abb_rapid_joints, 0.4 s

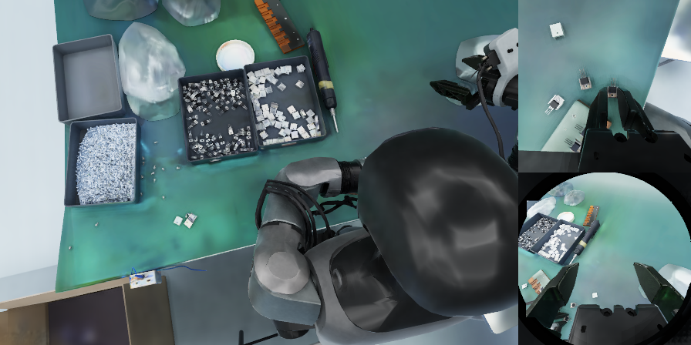R joints -31 -45 -31 -22 -10 78 80, 309 -260 207, 72 37 -59, 41 -91 -6, 82. L joints -77 -8 -88 20 -91 44 36, 149 -179 12, 14 -48 -87, -95 -31 2, 14. Camera 38 160 756, 26 -5 -96, -19 -98 0
T_ROB_R: MoveAbsJ [-31.1,-44.6,-30.5,-22.1,-9.6,78.0,80.5], vmax, fine, tool0;
T_ROB_R: g_MoveTo 81.8;
T_ROB_L: MoveAbsJ [-76.8,-8.2,-87.7,19.9,-91.5,43.7,35.8], vmax, fine, tool0;
T_ROB_L: g_MoveTo 13.7;

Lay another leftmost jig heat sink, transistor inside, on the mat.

T_ROB_L: MoveAbsJ [-77.5,-8.4,-87.7,20.6,-91.0,43.9,34.9], vmax, fine, tool0;
T_ROB_L: g_MoveTo 7.3;
